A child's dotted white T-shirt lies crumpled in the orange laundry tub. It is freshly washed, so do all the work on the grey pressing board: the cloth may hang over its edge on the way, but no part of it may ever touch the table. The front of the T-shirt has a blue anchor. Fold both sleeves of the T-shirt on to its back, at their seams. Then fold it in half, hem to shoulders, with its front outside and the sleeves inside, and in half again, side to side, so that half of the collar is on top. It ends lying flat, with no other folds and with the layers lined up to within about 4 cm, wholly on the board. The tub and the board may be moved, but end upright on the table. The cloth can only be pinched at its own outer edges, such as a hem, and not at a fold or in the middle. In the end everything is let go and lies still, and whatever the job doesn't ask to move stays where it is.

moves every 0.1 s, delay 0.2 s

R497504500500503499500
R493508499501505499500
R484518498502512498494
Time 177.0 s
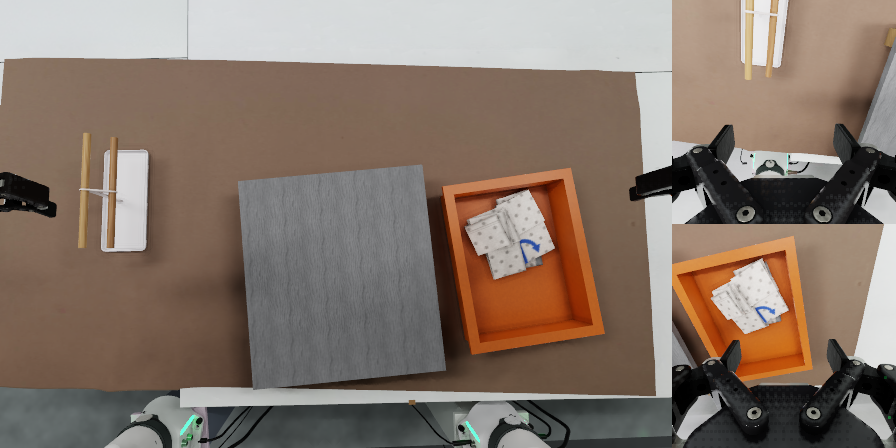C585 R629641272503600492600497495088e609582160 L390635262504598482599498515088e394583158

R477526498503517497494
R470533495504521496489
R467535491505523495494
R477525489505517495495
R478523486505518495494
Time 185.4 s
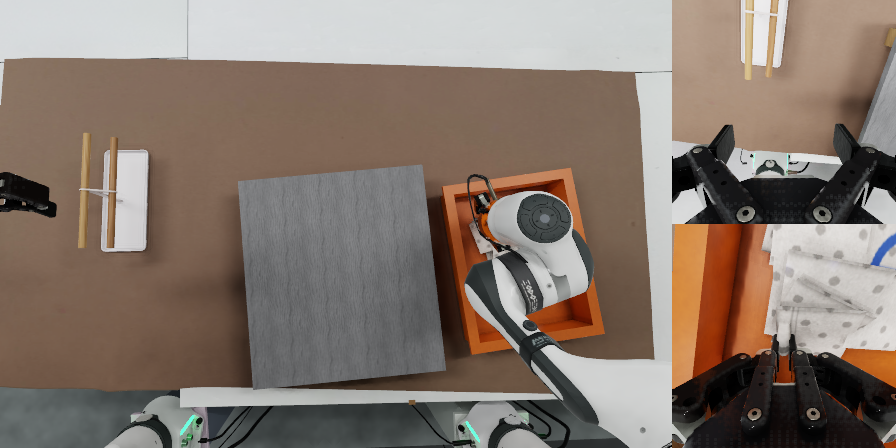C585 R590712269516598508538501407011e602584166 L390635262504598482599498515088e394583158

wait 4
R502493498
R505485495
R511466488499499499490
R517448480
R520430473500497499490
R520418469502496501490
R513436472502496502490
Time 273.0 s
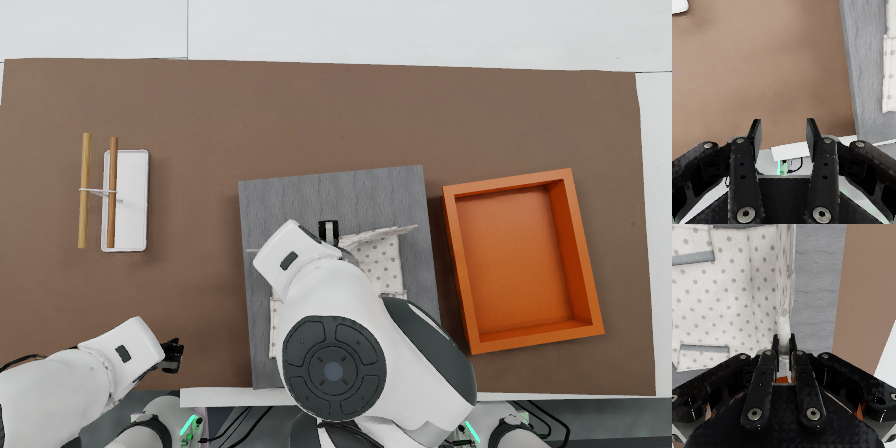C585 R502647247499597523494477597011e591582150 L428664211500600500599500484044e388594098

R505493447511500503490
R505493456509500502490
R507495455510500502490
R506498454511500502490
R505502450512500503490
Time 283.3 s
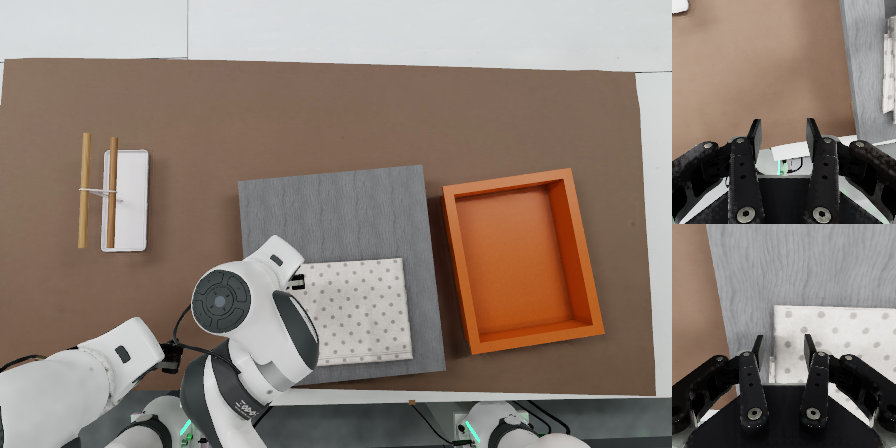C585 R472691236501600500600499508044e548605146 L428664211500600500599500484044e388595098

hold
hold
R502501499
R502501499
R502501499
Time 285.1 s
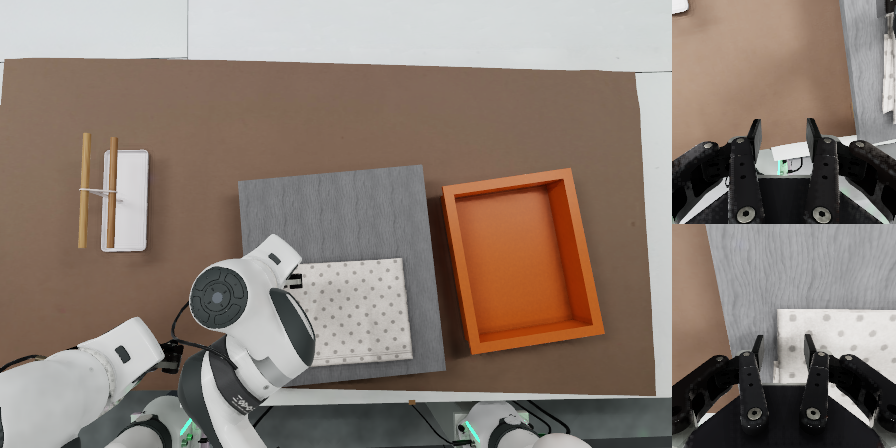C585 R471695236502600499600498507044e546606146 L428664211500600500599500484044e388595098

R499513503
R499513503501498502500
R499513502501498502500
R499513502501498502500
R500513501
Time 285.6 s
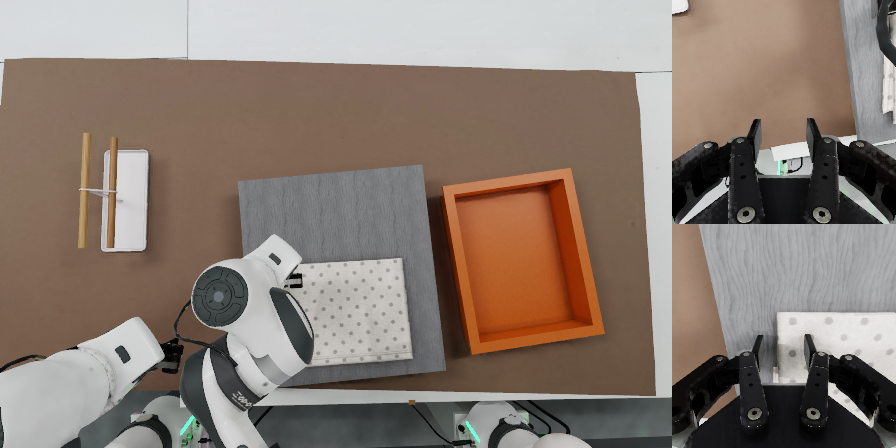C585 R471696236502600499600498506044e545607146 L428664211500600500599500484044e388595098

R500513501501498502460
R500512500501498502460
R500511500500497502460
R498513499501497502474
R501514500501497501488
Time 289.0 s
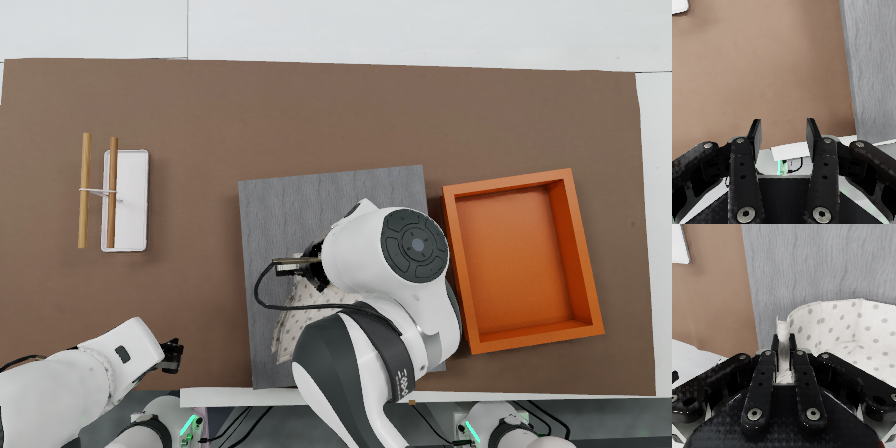C585 R489663244458590490590543505012e585585154 L428664211500600500599500484044e388595098

R527486479490494529490
R534483482492494531490
R540484483495494531490
R543486483497495530490
R528489480499495523490
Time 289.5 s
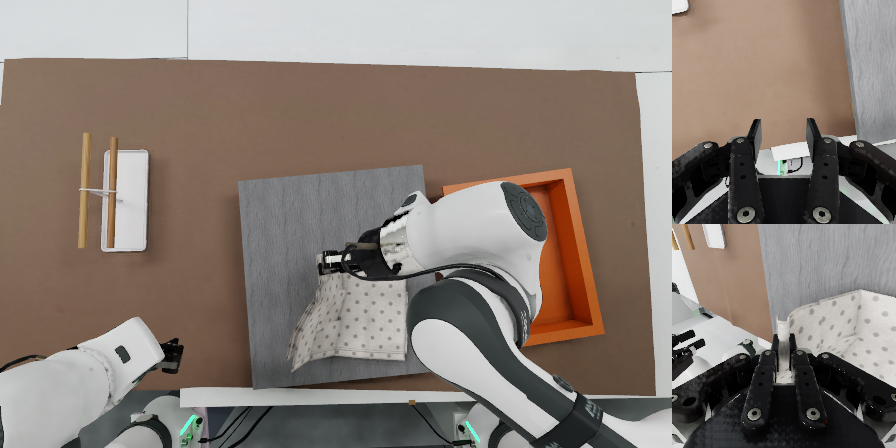C585 R502660244434572479574568499012e618586167 L428664211500600500599500484044e388595098

R527493479500497521490
R527497480501498519490
R520500481502499514490
R524504482503501513490
R527507484504502514490
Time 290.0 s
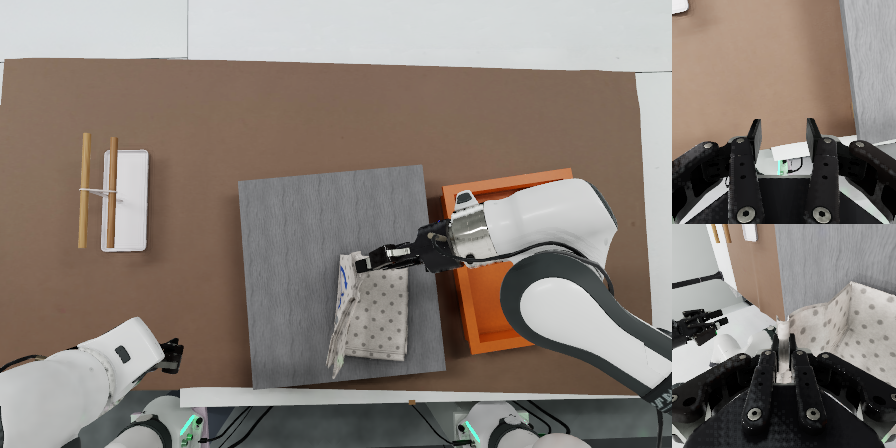C585 R516659244419554477557582495012e642594169 L428664211500600500599500484044e388595098

R520505483504501511490
R523509483505502511490
R524513484506504511490
R517511484507503509490
R517516483507502508490
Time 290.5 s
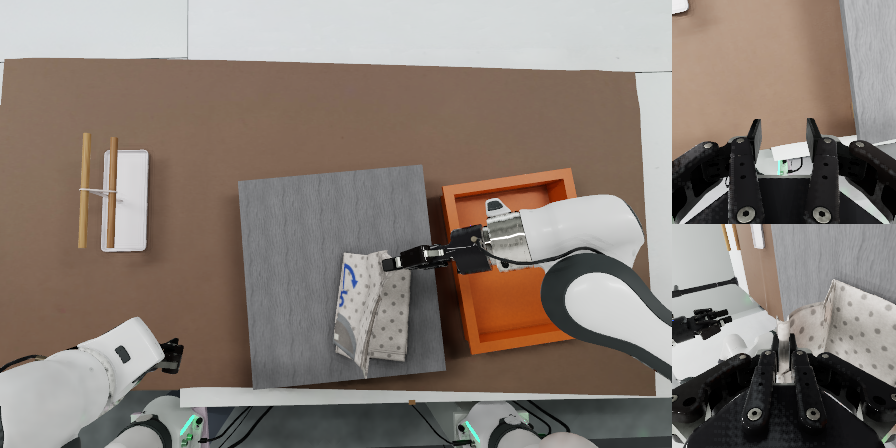C585 R528664245413547483549587493012e653600165 L428664211500600500599500484044e388595098

R514517483508501508490
R511516484508500507490
R507516484508499506490
R503514484508498505490
R500512484508498504490
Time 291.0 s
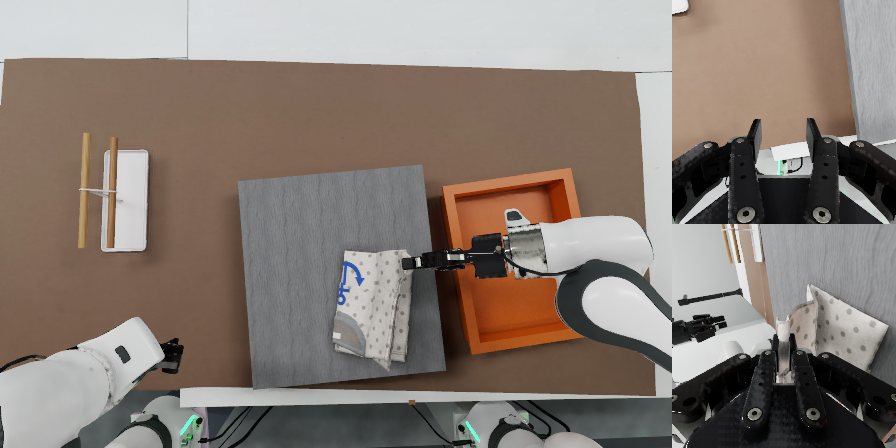C585 R536672245410543490544590494012e660604161 L428664211500600500599500484044e388595098

R498510484508498503490
R497508484507497503490
R496505484507497503490
R496504484507497503490
R495504484507497503490
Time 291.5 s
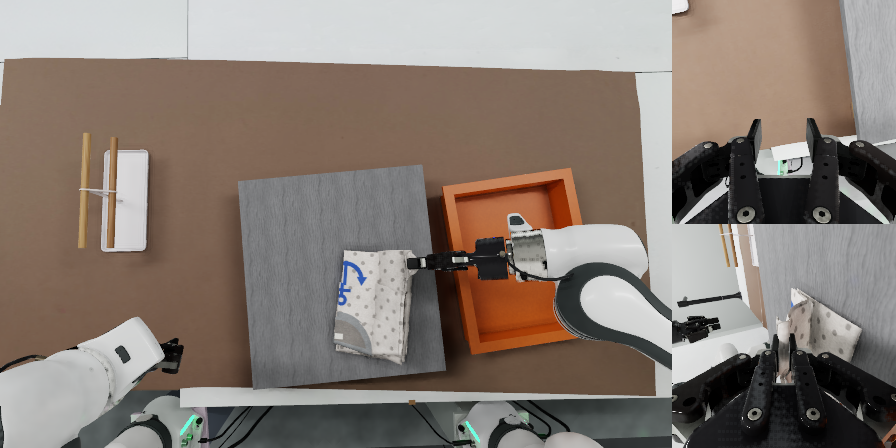C585 R539678245410543493543590496012e662606161 L428664211500600500599500484044e388595098

R495504484507496503490
R495504484506496503490
R493501484506496503490
R491498484506496503490
R490497484506496503490
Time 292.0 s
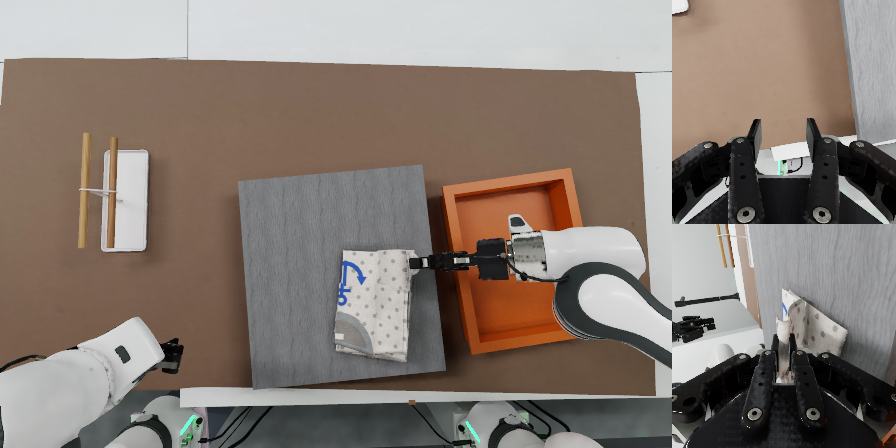C585 R541681245410543494543590497012e663607161 L428664211500600500599500484044e388595098

R490496484505496503490
R490496484505497503490
R490495486504497503490
R492493490503498503490
R495493494502499503490
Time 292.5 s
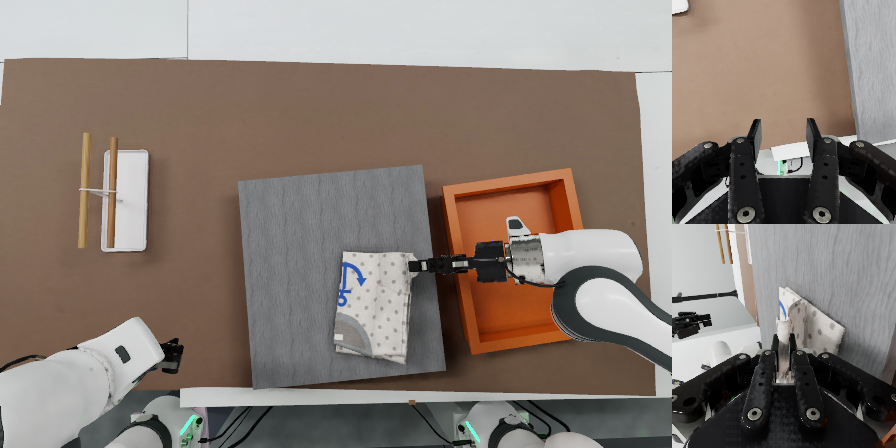C585 R540681243410543493543590501012e665609161 L428664211500600500599500484044e388595098

R499495498
hold
R502501501
R502503501
R502503501
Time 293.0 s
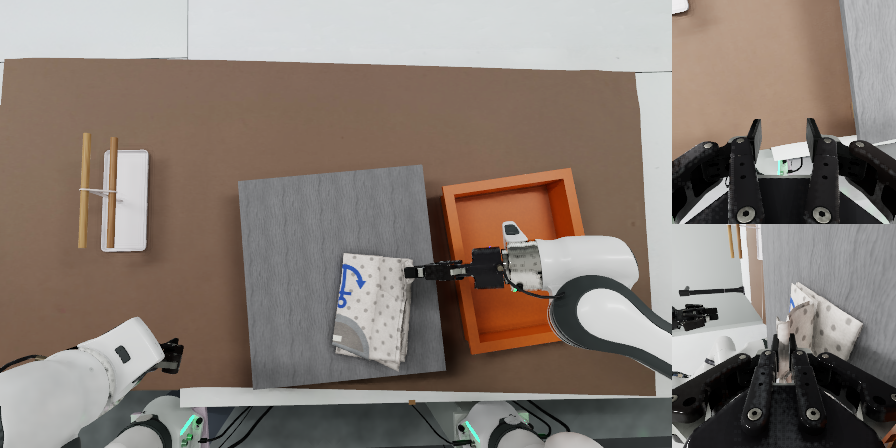C585 R538679241408539493539592503012e668612161 L428664211500600500599500484044e388595098

R501503500
R501503500
R501503500
R501503500
R501503500
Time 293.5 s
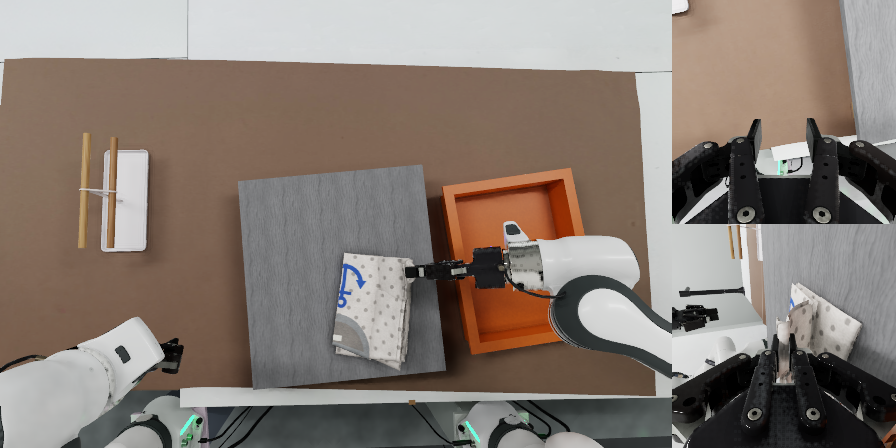C585 R538679241408539493539592503012e668612160 L428664211500600500599500484044e388595098

R501503500
R501503500
R501503500
R501502500
hold
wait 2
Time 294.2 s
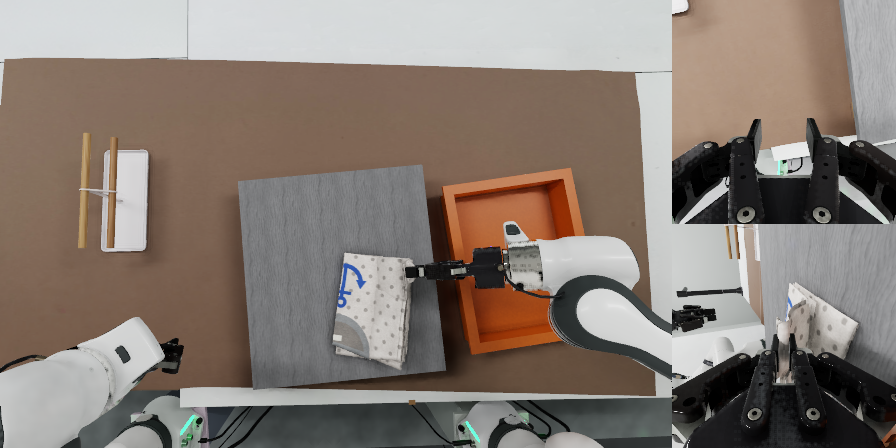C585 R538680241409540493540591503012e667611160 L428664211500600500599500484044e388595098

hold
hold
hold
R499498500499500500532
R499498500499500500532
R499498500499500500532
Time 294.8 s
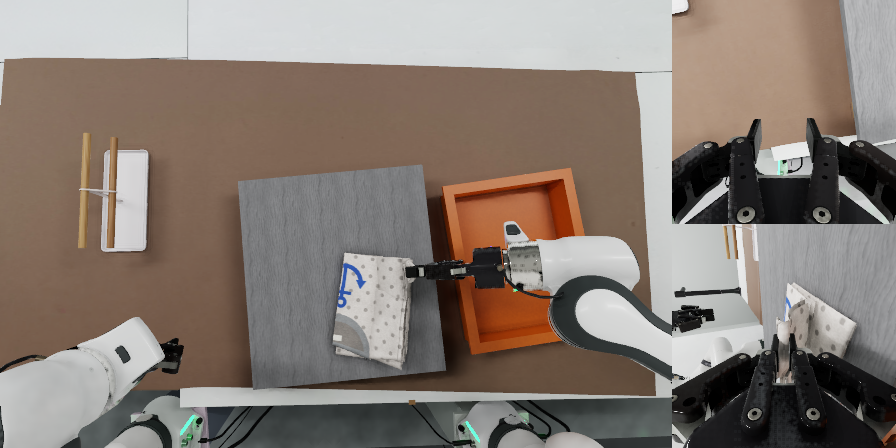C585 R539680241409541493541591503012e667611160 L428664211500600500599500484044e388595098

R500499501499500500520
R500499501499500500507
hold
hold
hold
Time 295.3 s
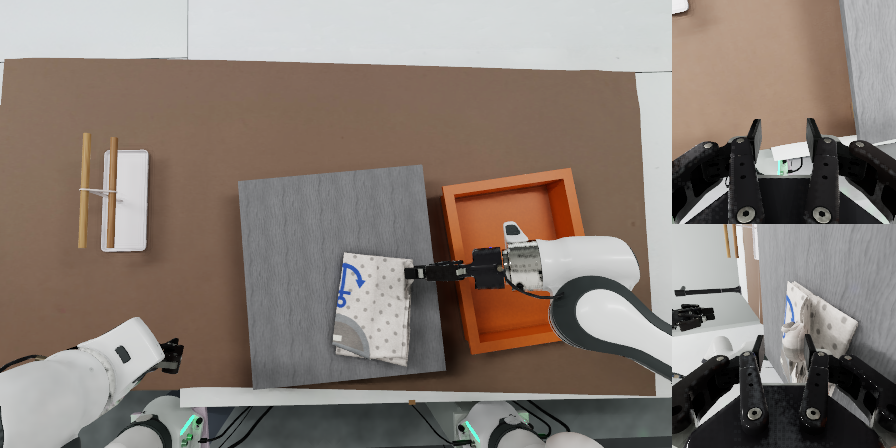C585 R538680241409541492541591503044e667611160 L428664211500600500599500484044e388595098

hold
hold
hold
hold
R507497501
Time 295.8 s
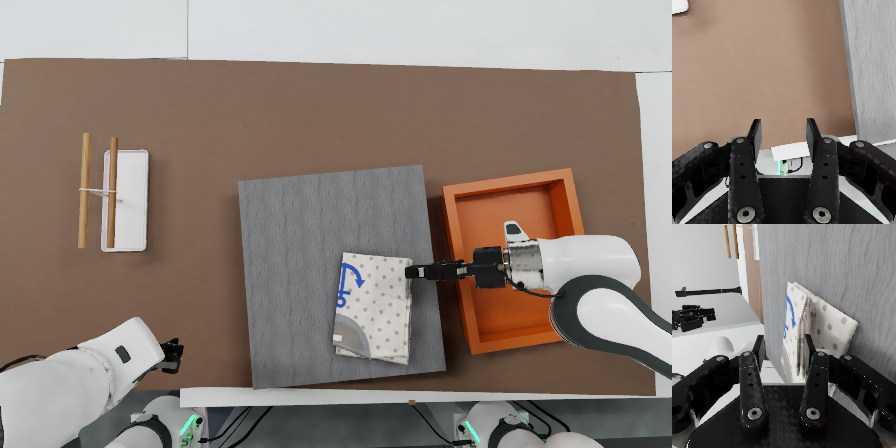C585 R539680241409541492541591503044e667610160 L428664211500600500599500484044e388595098

R514493501
R523477502500500500515
R529463502501501500515
R526448502501501500534
R521439501501501499521
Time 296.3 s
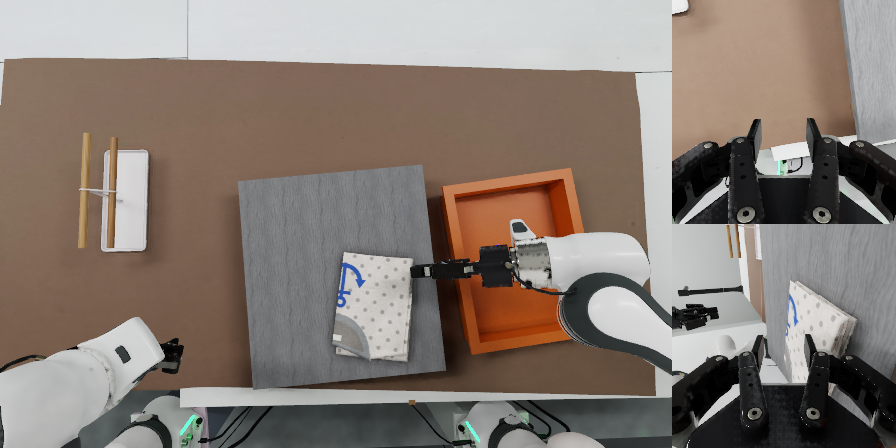C585 R543674242409540492540592502058e667609156 L428664211500600500599500484044e388595098

R513447500501500499528
R508457501502500499514
R506476501502500499509
R505490502
R505498502
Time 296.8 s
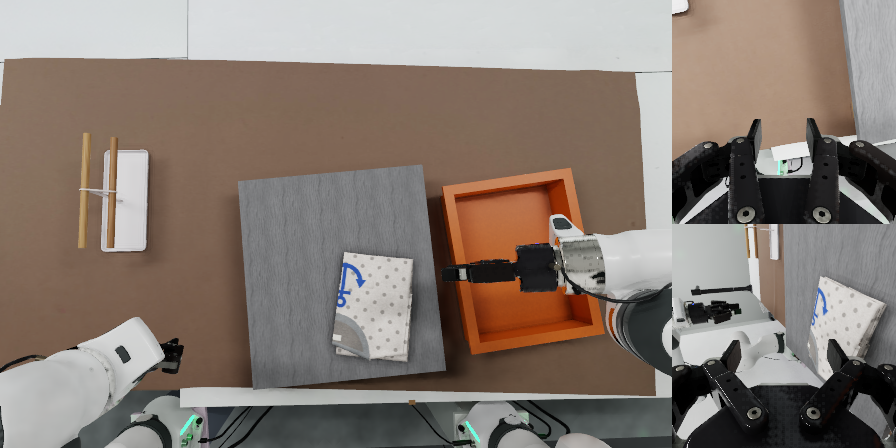C585 R547655241409540492540592502088e666607146 L428664211500600500599500484044e388595098

R506500503
R506500503
R506500503
R506500502
R505500502
R503499501
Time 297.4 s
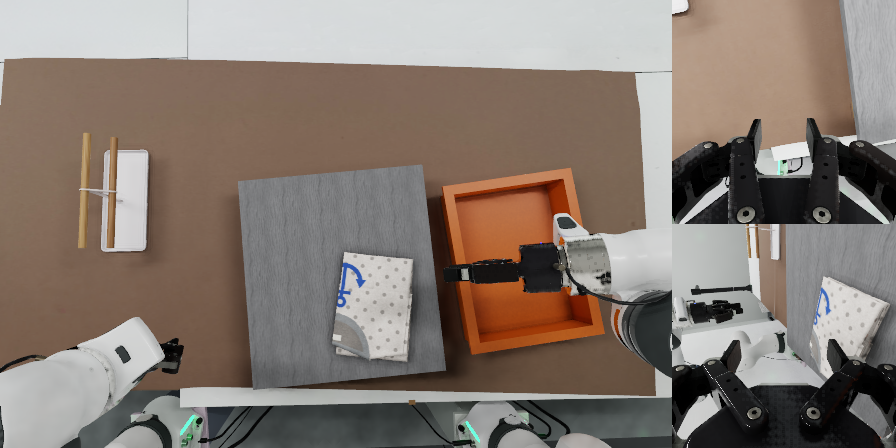C585 R548655242409541492541591503088e666606145 L428664211500600500599500484044e388595098

hold
R500498499
R499498499
R499498499
R499497499
R499498499
R498498498
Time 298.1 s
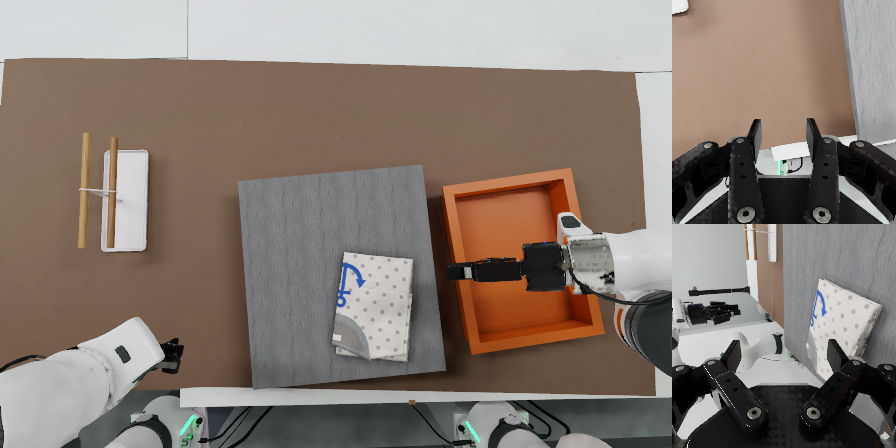C585 R549655242409542493542591503088e666607145 L428664211500600500599500484044e388595098

R498499498
R498500498
R497501498
R498502498
R498502499
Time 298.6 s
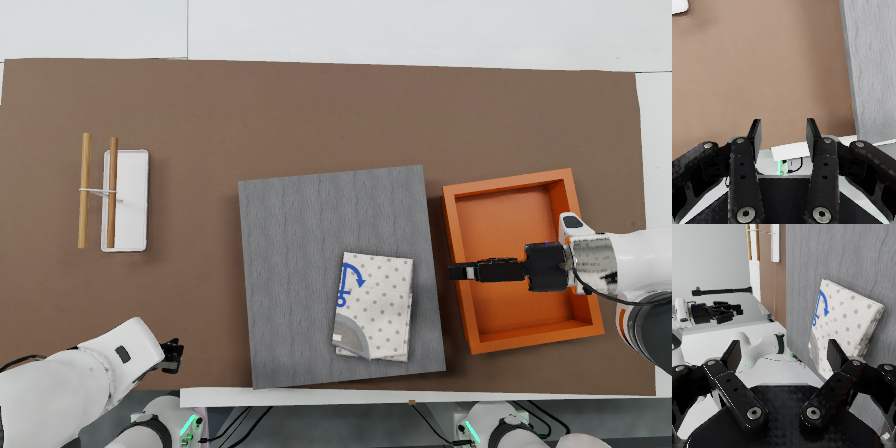C585 R549654242409541493541591503088e667607145 L428664211500600500599500484044e388595098

hold
hold
hold
hold
hold
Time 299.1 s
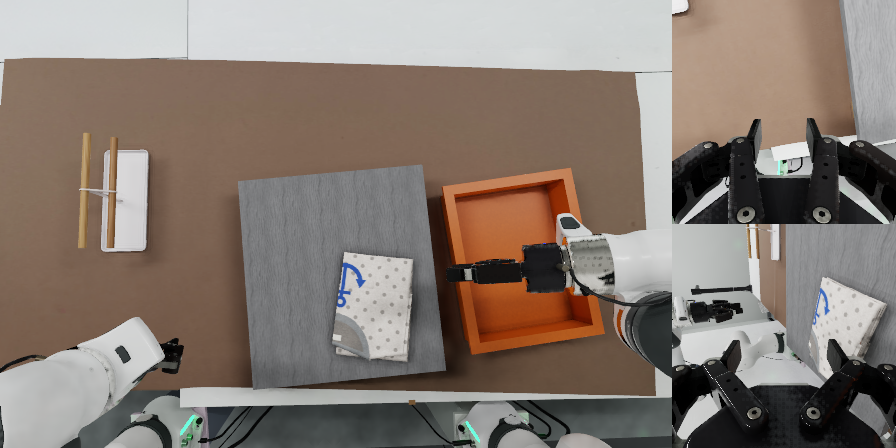C585 R548655242409541492541591503088e667607145 L428664211500600500599500484044e388595098

done
